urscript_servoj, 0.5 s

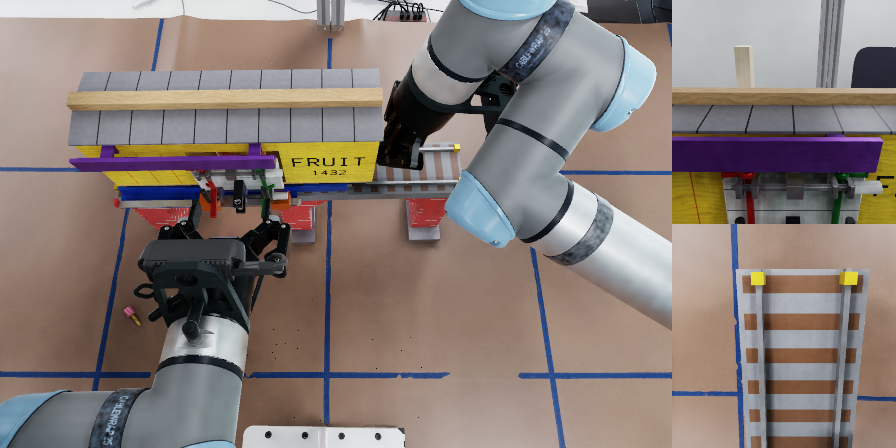R joints 46 -48 100 -93 127 -209, 508 -98 239, -1 26 -97, -100 -2 0, 21. L joints -4 -119 -126 -72 -24 -88, 398 105 311, 93 1 -37, 1 -100 0, 84. Camera 188 -17 806, 35 -1 -94, -1 -100 1
servoj([0.7945, -0.8445, 1.7468, -1.6234, 2.2243, -3.6502]) # right
rq_move(193) # right
servoj([-0.0643, -2.0705, -2.2018, -1.2620, -0.4214, -1.5429]) # left
rq_move(11) # left

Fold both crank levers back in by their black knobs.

rq_move(255) # right
servoj([-0.1194, -2.0636, -2.1439, -1.4030, -0.4636, -1.4599]) # left
rq_move(0) # left
